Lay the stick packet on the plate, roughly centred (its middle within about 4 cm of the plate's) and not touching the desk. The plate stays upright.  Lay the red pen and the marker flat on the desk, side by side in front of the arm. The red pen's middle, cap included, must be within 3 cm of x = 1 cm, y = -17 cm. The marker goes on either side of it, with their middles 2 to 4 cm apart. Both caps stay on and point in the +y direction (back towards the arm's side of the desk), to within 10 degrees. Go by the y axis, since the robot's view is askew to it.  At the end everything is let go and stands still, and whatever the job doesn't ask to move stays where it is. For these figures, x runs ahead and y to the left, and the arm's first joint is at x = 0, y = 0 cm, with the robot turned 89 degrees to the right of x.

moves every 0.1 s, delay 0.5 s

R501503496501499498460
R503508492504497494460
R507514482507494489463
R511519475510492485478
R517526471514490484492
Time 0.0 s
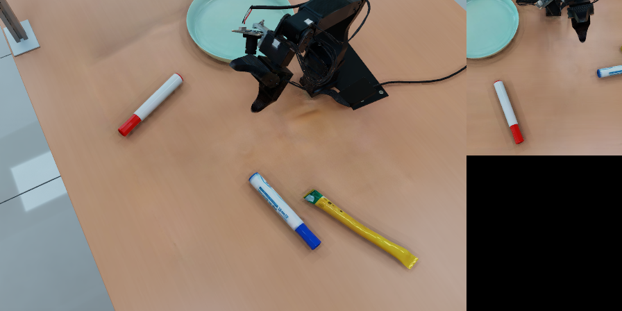C563 R502608319454577456428438469076

R520531468516490485500
R523533471517491487500
R523532475517491490500
R518524483513493494500
R513517489509496496500
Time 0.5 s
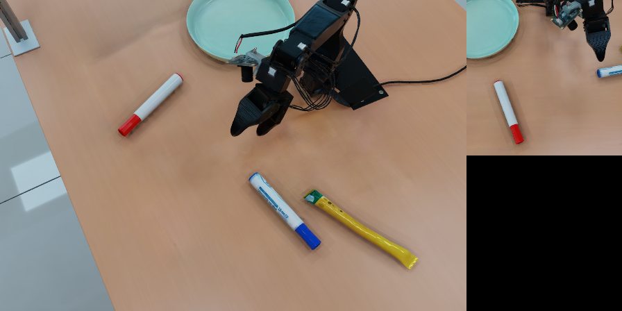C563 R504612312466585459423450460037

R508509496505498498500
R504504500
R502502501
R502502501
R502502502
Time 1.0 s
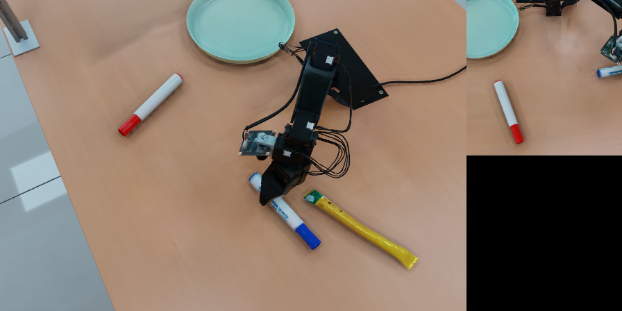C563 R514627298489597480423479439035

R502502502
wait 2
R501505500
R500509500
R500512500
R500514500
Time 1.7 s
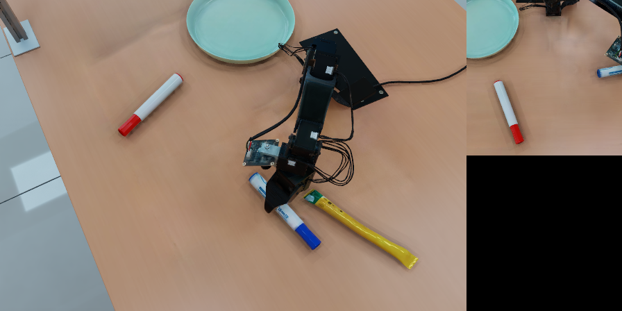C563 R515628297490598482424481438035

R500512500
R500510500
R499507500
R499504500
R499502500500500500465
R499501500500500500465
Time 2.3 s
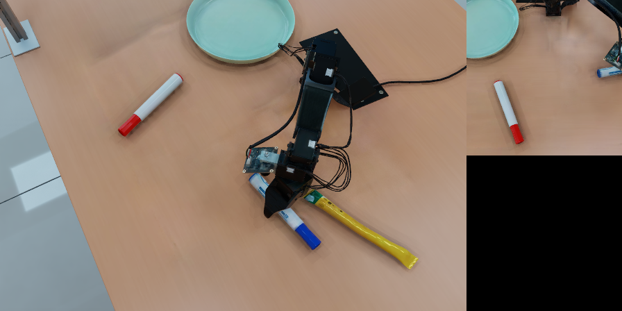C563 R515633297490598481424481438035

R499501500500500500473
R499501500501500500485
R499498500501500500485
R500494501500501500485
R500488502
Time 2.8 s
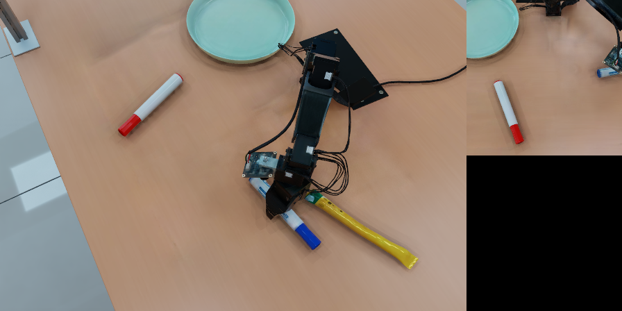C563 R515635296490598482424481438022

R500482501
R499479499
R499479497496500501490
R499487498
R499494498497500501490
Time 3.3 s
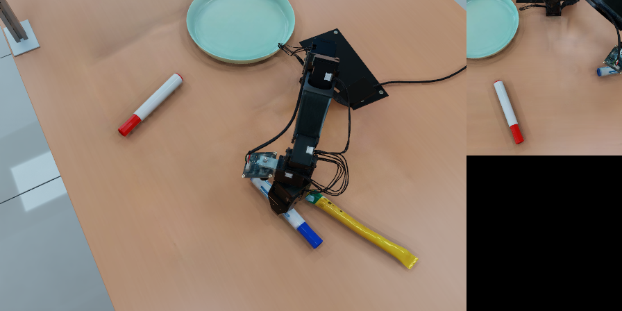C563 R515634297491598484424483437016

R499498500
R499497499
R500498499
R500497499
hold
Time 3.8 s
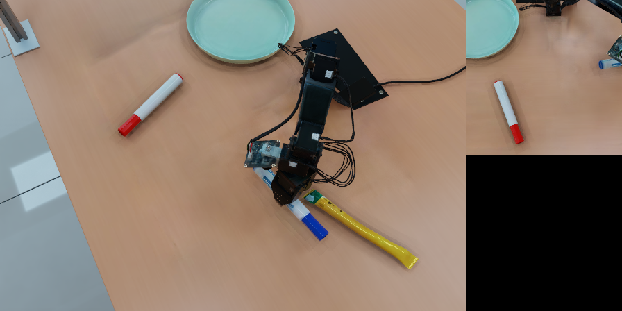C563 R515628297492598485424484437016

hold
hold
hold
hold
R496499502501496501490
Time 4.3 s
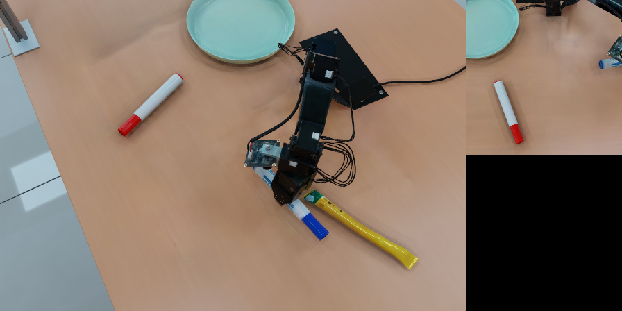C563 R515627297491598484424483437016

R491499505503493502490
R483498510505485503490
R477497514507478503490
R472496521509474502490
R470497525510470501490
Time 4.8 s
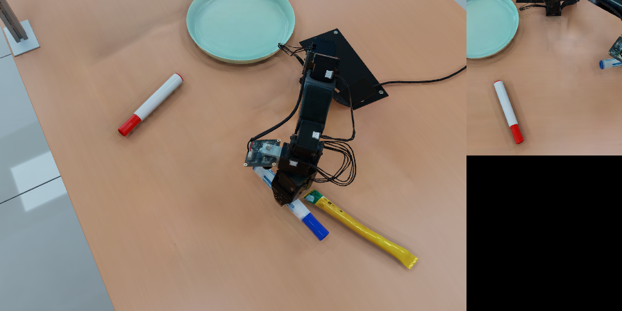C563 R515627297491598484425483436016

R472498529509468499490
R474499531507467497490
R479502535507468495490
R482504536506468493490
R487508533504471493490
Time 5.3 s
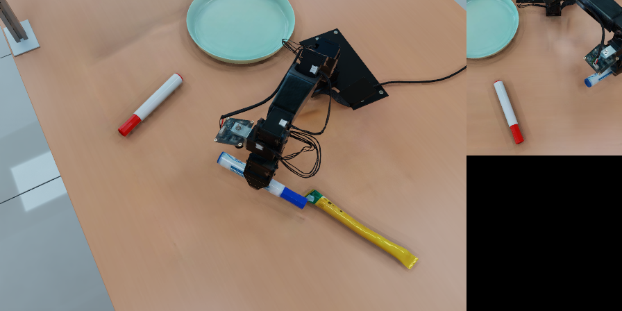C563 R505627304492600494459492409016

R491511531502475493490
R496514524501482493490
R497514517500488496490
R499513509500493497490
R500513504
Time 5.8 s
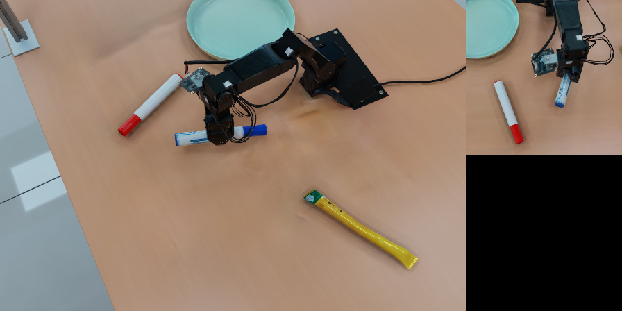C563 R493627321500600503523503403016

R500510501
R501507502
R500504502500500500514
R501502501500500499510
R501501501500500499508
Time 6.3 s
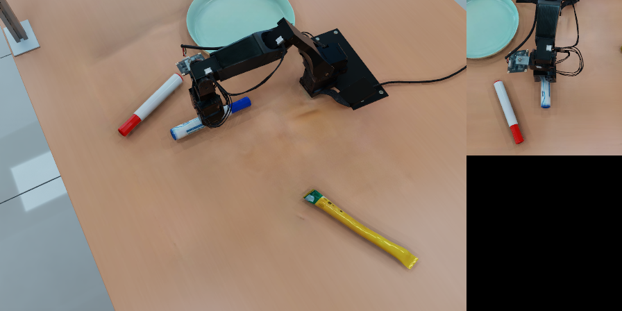C563 R491633329505600504548502412016

hold
R501502501
hold
hold
hold
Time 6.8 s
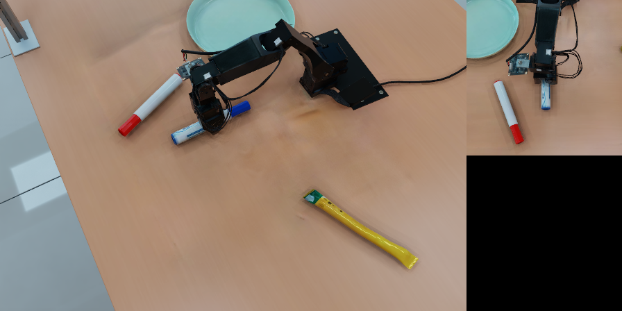C563 R491635329505600505548502412023

hold
hold
hold
R500496500
R499492501
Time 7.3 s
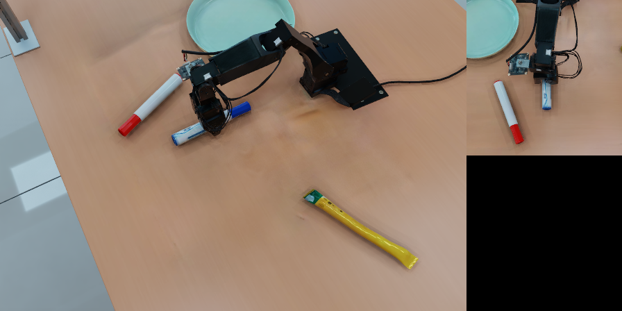C563 R491635329505600505548502412024

R500485499500498500500
R500479497499497502500
R503477489498486503509
R506478481498476503509
R513485472498465503508
R518492467497458503500
R526497466499453502500
R530499466498450502500
R534502469498448502500
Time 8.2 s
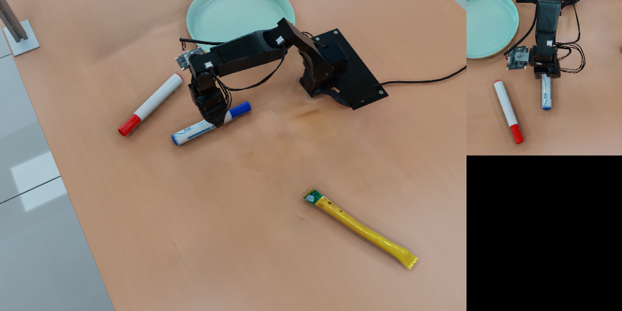C563 R492629329508600506554501416026

R537503472498448502500
R540505477498451501500
R541508481498452501500
R538509487499458501500
R533508491499464501500
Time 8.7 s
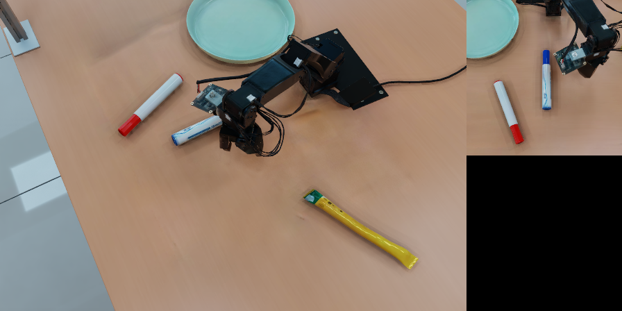C563 R504624312498600503599502487033

R524505496500474500500
R517503498500484500500
R509502499500492500500
R504501500500497500500
hold
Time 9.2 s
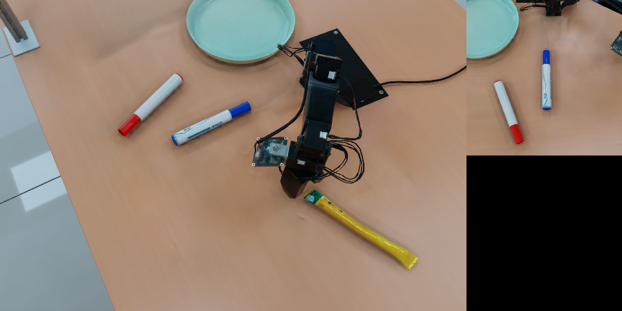C563 R522628301495600496576506565033

hold
R502499500
R502499500
R501504500
R500509500
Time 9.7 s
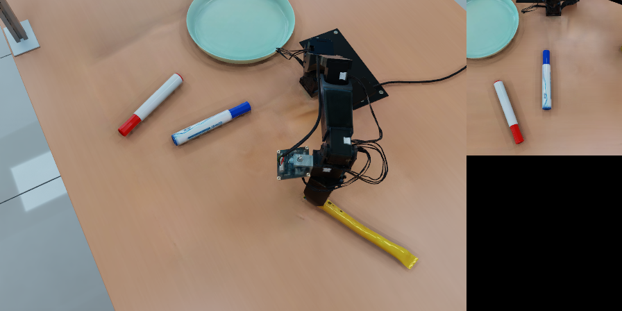C563 R528629300495600495562507579033

R500511500501499500500
R500513500
R501512501
R501510502
R501505502
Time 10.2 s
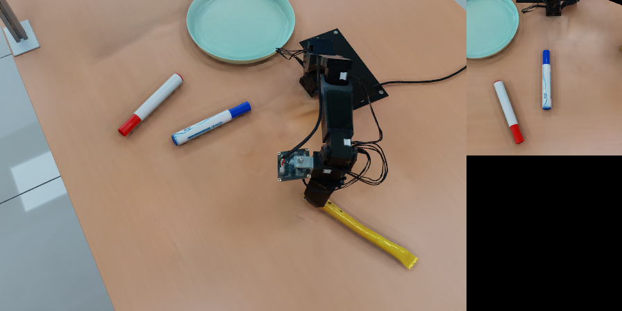C563 R528630300495600494561507579033

R502503502501499500500
R501501501500499500466
R501501501500499500466
R500501500500499500473
R500502501502500500487
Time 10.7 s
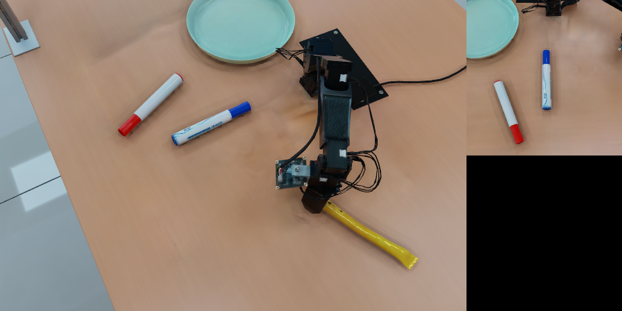C563 R528635300495600495561507579033

R500502501502500500487
R500502502502500500487
R500498501
R500495501
R500488501
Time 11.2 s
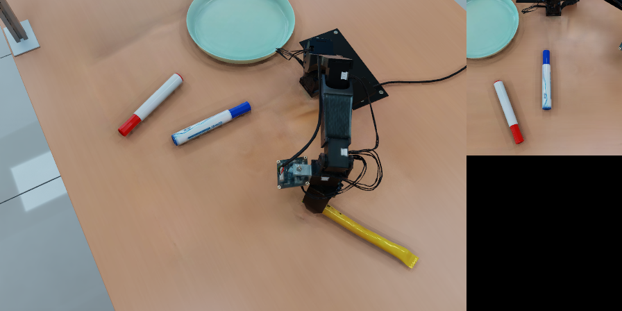C563 R528635300495600493559509580014

R500481500
R500479498
R500480497495501500490
R499487498496501500490
R499493498497501500490
R499495498497501500490
R499496498
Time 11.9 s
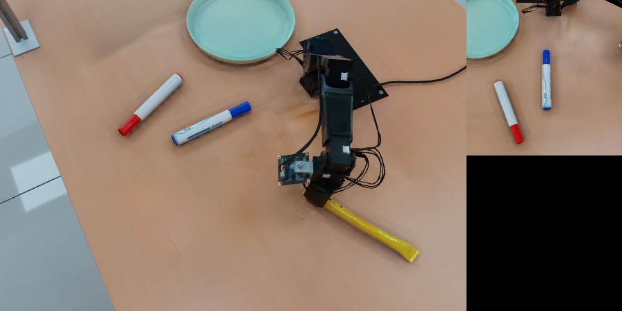C563 R529633302496600501559502581014

R500496498
R500496499
R500497499
hold
hold
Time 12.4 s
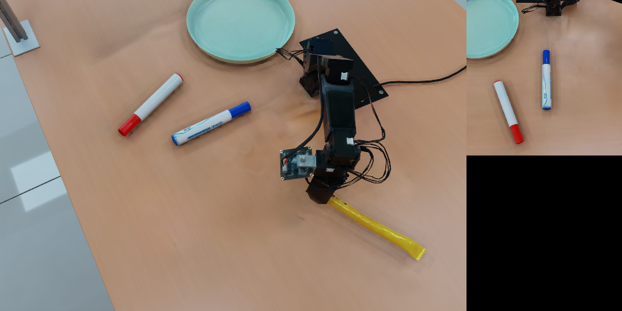C563 R529629301496600499559504581014

hold
hold
R496499501500505500490
R493499501500511500490
R485498504500523499490
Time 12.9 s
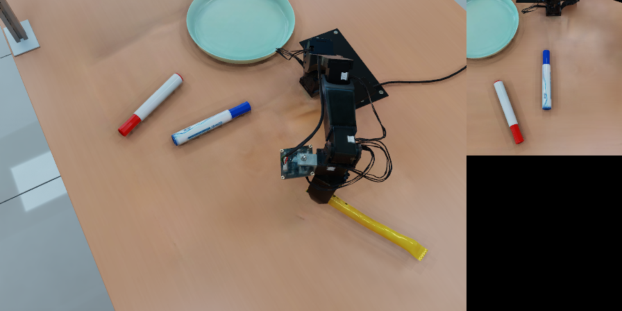C563 R529628301496600497559505581014

R478497506501533499490
R473496510501542499490
R471496512502547499490
R469495516501550499490
R470496518501551499490
R472496520502551499490
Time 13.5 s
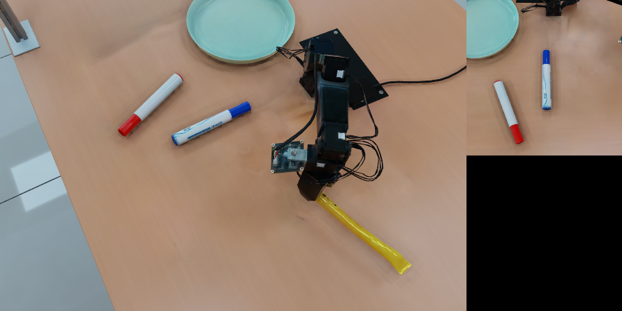C563 R525627302495600497577506564014

R474497522502551499490
R476496524502552499490
R478497526502552499490
R480498528502552499490
R483498529503551498490
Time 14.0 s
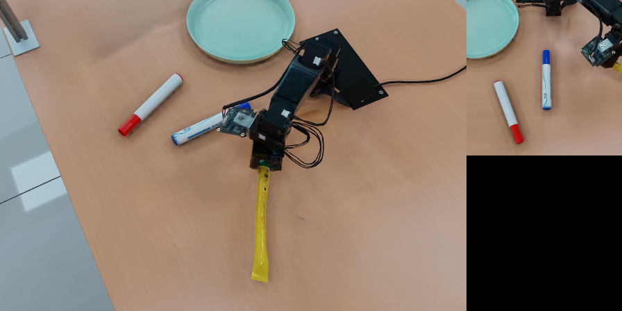C563 R509625309497600501598503479014

R486498530503551498490
R488499531503551498490
R491499532503552498490
R493499533503552498490
R497500533503551497490
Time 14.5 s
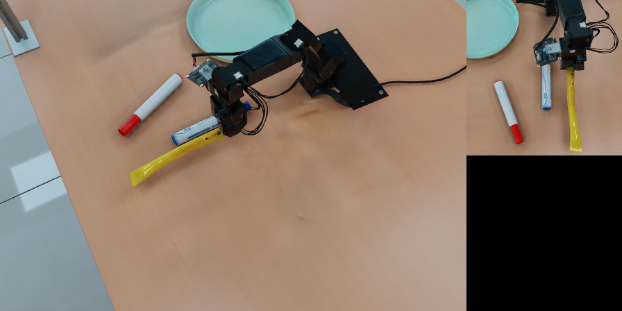C563 R497623321502600505538503408014

R500501532503551497490
R504501531503551496490
R505501531503550496490
R507504527503545496490
R508508523502540496490
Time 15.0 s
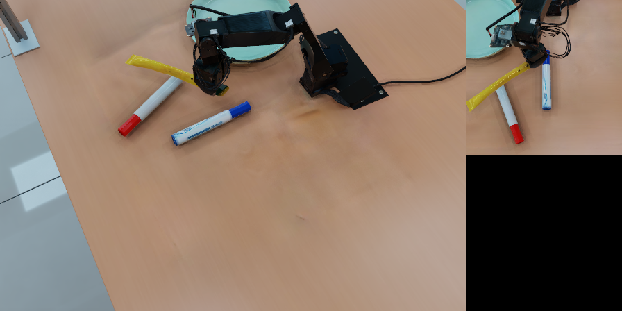C563 R492622338509600503445508417014

R507511517502529497490
R506512512501520498490
R504512506501511499490
R502512502500504499490
R501509500
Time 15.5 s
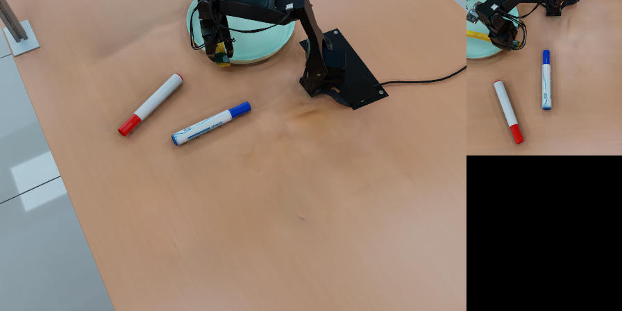C563 R494623353516599497402516491014

R501506500
R501504501500501499514
R502503501500501499512
R501502500500501499510
R501501500500500499505
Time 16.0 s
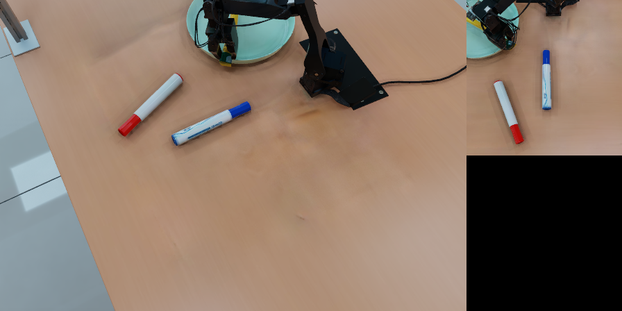C563 R495629357515599495403516516014

hold
hold
hold
hold
hold
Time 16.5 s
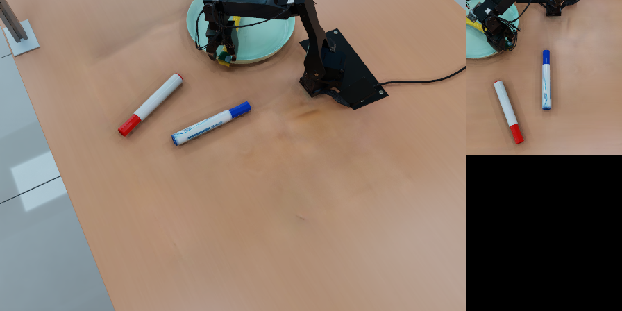C563 R495629357515599495403516517023

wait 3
R501497500
R501493500
R499486499501501501500
R497480499501501503500
R486479497505504510509
R478481494506508515509
R469489486506509520508
R463497481504511523500
R461505475500511525500
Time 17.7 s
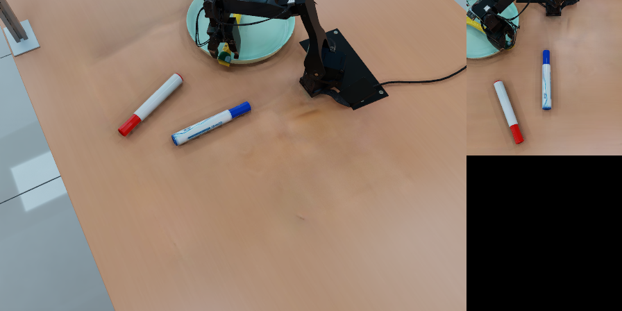C563 R496627357518598494403519517024

R462510471496512527500
R469514469492510523500
R475515469491507519500
R484512476492504512500
R490509483494502507500
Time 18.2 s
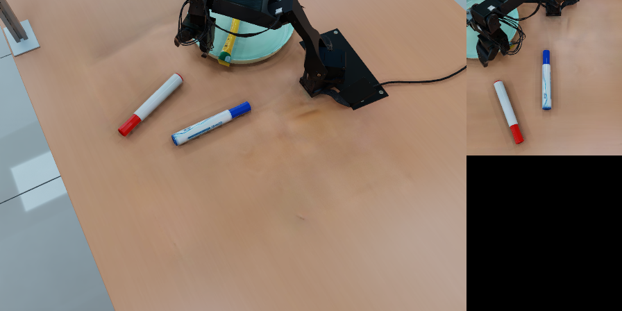C563 R482621352485599502409486538033

R494502490497500505500
R499500495
R500498497
R500499497
R500499497
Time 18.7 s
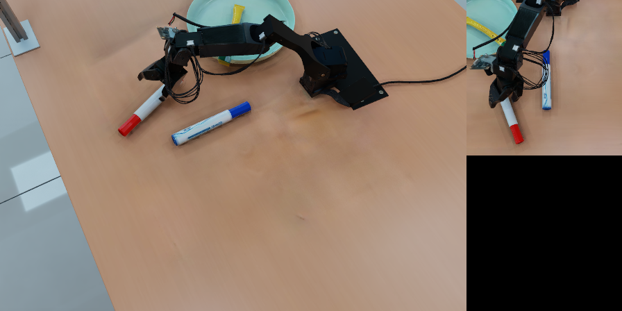C563 R469627341454589496425463555033

R500499497
R500499498
hold
hold
R499503499500500499500
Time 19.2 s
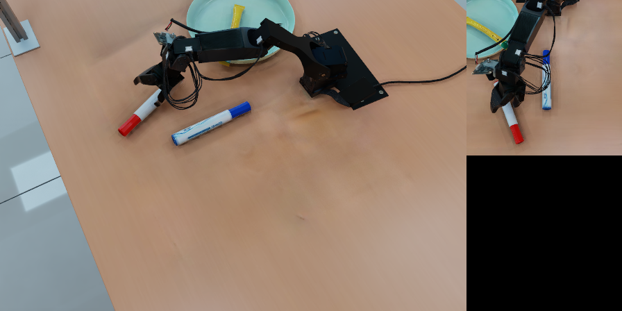C563 R467628339450586495427461557033

R499506499500500497500
R499511499501499496500
R499514500501499496500
R499512501501500496500
R499509501501500497500
R499506501
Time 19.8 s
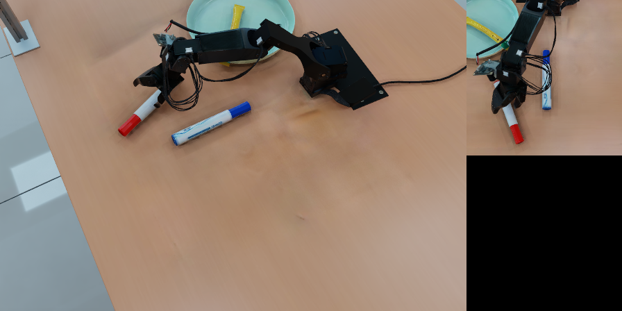C563 R467628338450586494427461556033

R499504501
R499502501500500498466
R500502502501500498466
R501502501500500499474
R501502501500500499486
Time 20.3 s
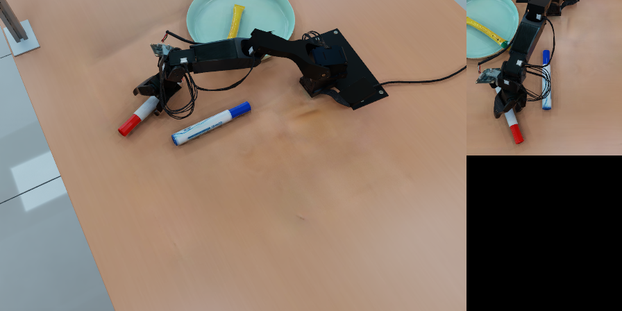C563 R466633338454588495425464556033

R502499501500500499486
R501494501500500500486
R502488501499500502490
R502482501499501505490
R500479501499500507490
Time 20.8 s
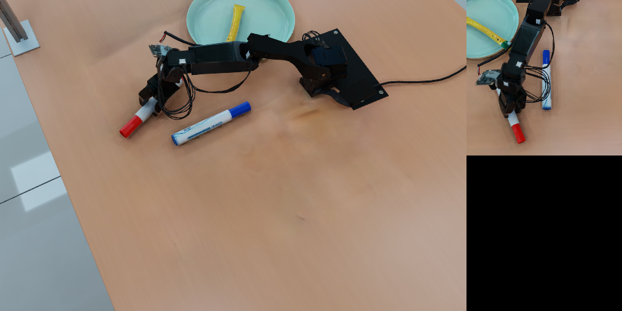C563 R466633338453588495425464556015

R499480501499500507490
R500488501499500504490
R500493500499500503490
R499497500
R499497501
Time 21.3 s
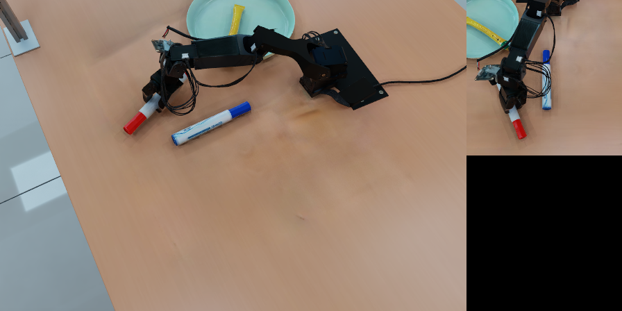C563 R467630338454589495425464556015

R499498501
R499498500
R499497500
R499498500
hold
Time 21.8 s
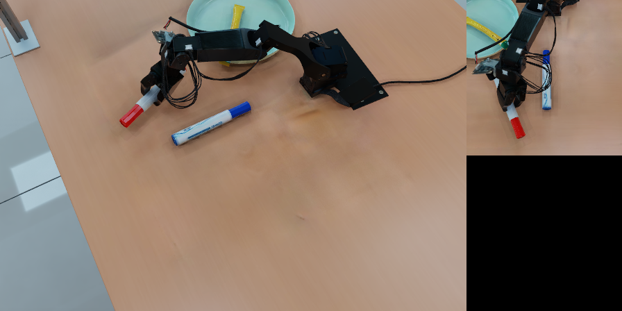C563 R467627338450587494427462556015

hold
hold
hold
R502498498503495499490
R504497496506489498490
R508493492511479496490
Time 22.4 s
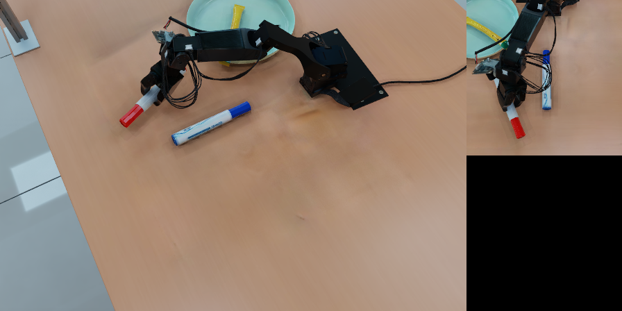C563 R467627338450587494427462556015

R512491487515469494490
R515489483517460495490
R518488483518455494490
R520490484518452494490
R520492484517451495490
R523496486517450492490
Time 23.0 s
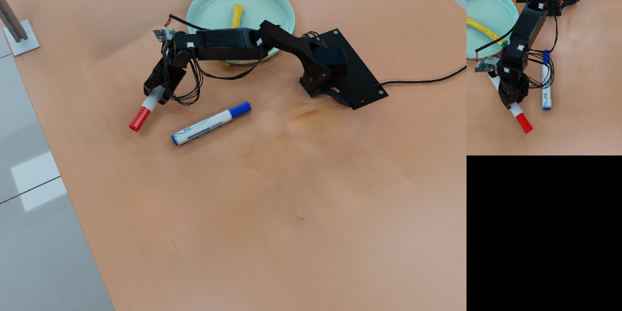C563 R470625336456590494414460532015

R522497487515449493490
R523501489514449490490
R525503491514449487490
R525509493513450483490
R524514495512451481490
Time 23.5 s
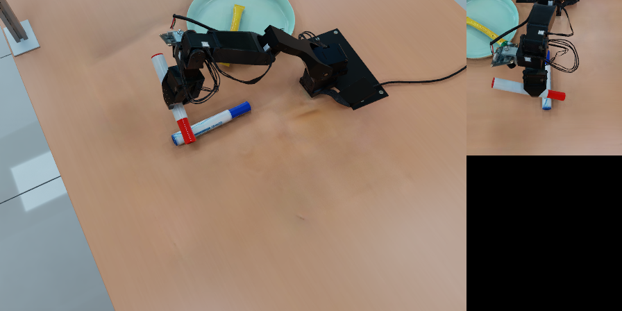C563 R479620328473596493423474442015

R521519498510459480490
R518520499508466482490
R512520499506479486490
R508520500506489488490
R505518501506494490490
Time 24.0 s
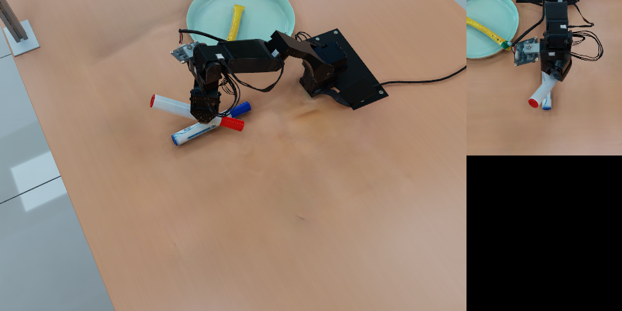C563 R490621323496600501504501400015

R504516501506498492490
R502512500504499495490
R502509500503499496490
R501504500502499497514
R501502500501499499511
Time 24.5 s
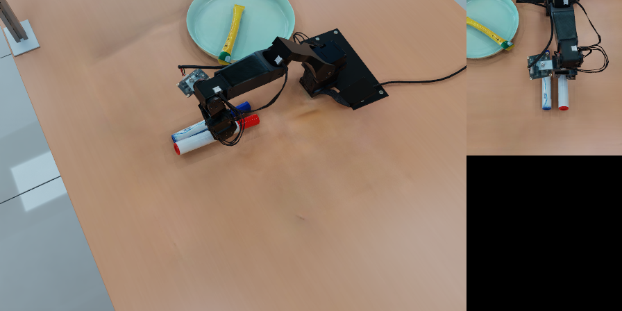C563 R497630323517597515547505412015

R501502500500499499509
R502502500
R502502500
R502502501
R502501500
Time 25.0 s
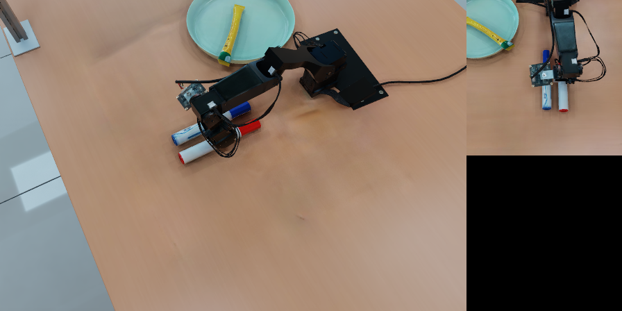C563 R497634323524595520548506412015

hold
hold
hold
hold
hold
hold
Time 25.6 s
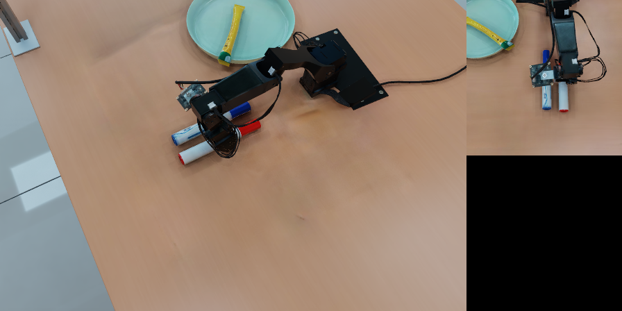C563 R497634323523595519549506413024

hold
R499495501499501501500
R499491501498501503500
R500482502493502509500
R500473502489502515500
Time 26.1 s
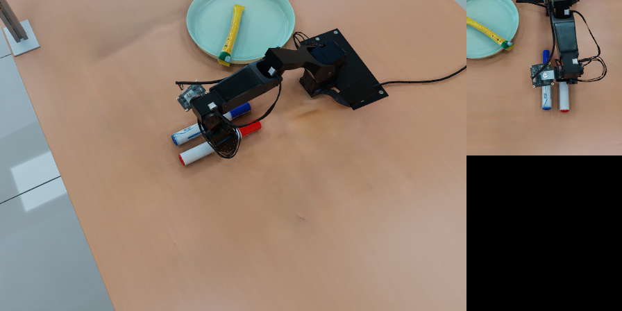C563 R497634323523595519549506413024

R502467503483502523509
R503466503479501530509
R506467505478501532508
R507471505478500531500
R506479504483500523500
R504486503489501516500
